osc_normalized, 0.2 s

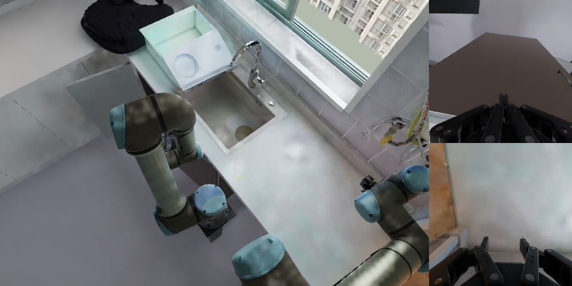R 470 -141 944, 17 0 -99, 0 100 0, 60. L 93 566 639, 52 1 -86, -26 96 -14, 1. Camera -132 8 1928, 26 34 -91, 80 -60 0

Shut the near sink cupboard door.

[0.000, 0.000, 0.000, 0.000, 0.000, 0.000, -0.37, 0.039, 0.016, -0.005, 0.031, -0.016, -0.031, 0.99]
